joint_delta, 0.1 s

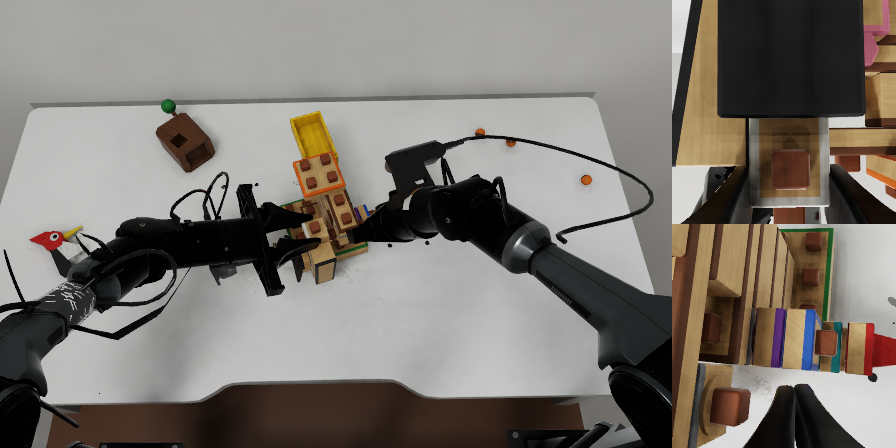R joints 33 98 -67 13 32 2, 341 -59 163, 38 38 -84, 41 -89 -22, 0. L joints -15 90 -46 -90 48 -58, 303 47 205, 28 -87 -40, 95 30 0, 31. Camera -1 4 850, 44 0 -90, -2 -100 -1

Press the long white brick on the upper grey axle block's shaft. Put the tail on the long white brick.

R501500500500500500500 L503502495505504500469
